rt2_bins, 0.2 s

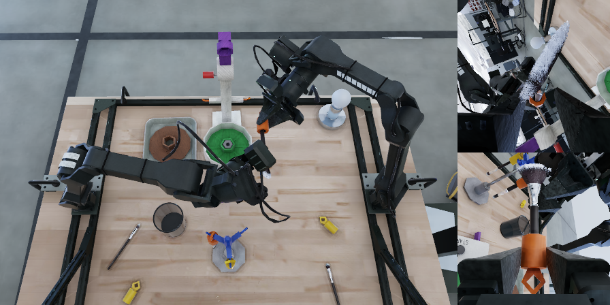R 121 -79 296, -67 64 -37, 1 51 86, 28. L 41 -65 302, 70 -62 -36, 0 50 -87, 32. Camera -294 4 1020, 42 1 -91, 0 -100 -1

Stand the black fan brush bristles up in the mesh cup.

0 128 128 128 128 128 128 255 130 126 127 128 128 128 154
